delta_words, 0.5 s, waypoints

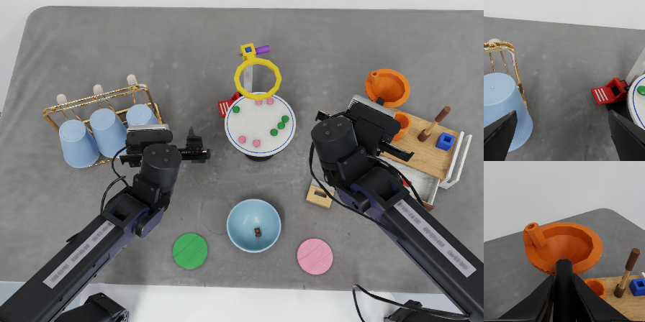R 229 694 374, 47 34 82, 87 1 -50, 15. L -162 775 373, 3 47 88, 100 -7 1, 75. Camera 976, -2 93 37, 100 2 0

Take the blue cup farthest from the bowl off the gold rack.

R right 65 down 40 away 23 cw 14 close 15 L left 61 down 21 away 32 tipnear 18 ccw 11 tipleft 2 open 1
